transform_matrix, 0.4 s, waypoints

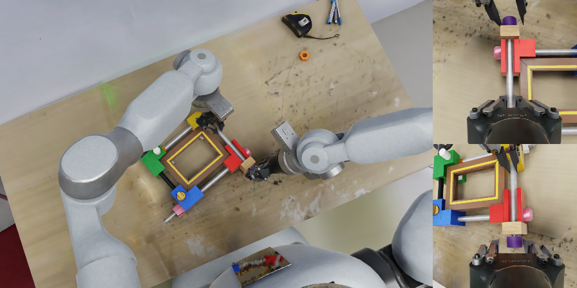R 275 -128 52, 17 37 -91, 25 -91 -32, 43. L 418 -91 46, -25 -7 -97, -27 96 0, 13. Camera 145 41 1239, 20 -9 -98, -42 -91 0
right matrix: 0.954 0.245 0.171 0.275 0.169 -0.914 0.368 -0.128 0.247 -0.322 -0.914 0.052; gripper: 0.043
left matrix: -0.928 -0.274 -0.252 0.418 -0.264 0.962 -0.072 -0.091 0.262 0.000 -0.965 0.046; gripper: 0.013

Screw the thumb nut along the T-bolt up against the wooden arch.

right matrix: 0.932 0.270 0.241 0.273 0.251 -0.962 0.106 -0.126 0.260 -0.039 -0.965 0.049
left matrix: -0.928 -0.276 -0.251 0.417 -0.268 0.961 -0.067 -0.091 0.260 0.005 -0.966 0.045; gripper: 0.000
